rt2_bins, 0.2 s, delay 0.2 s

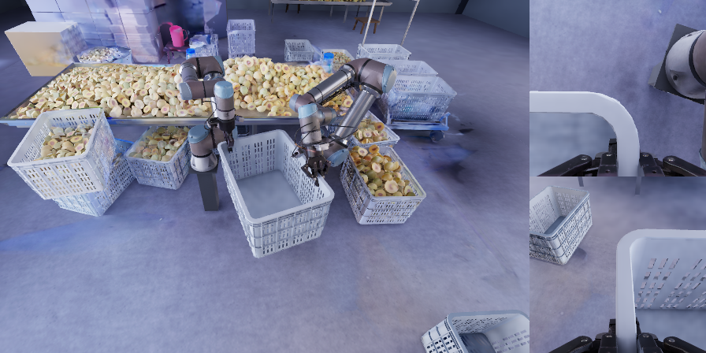R -398 -259 634, -56 -19 -80, -31 95 -1, 16. L -123 136 606, -5 -2 -100, 95 32 -6, 15. Camera -1133 17 1380, 72 -5 -69, -3 -100 3

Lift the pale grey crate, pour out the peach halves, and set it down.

0 128 125 93 129 126 143 254 100 137 97 129 126 143 254
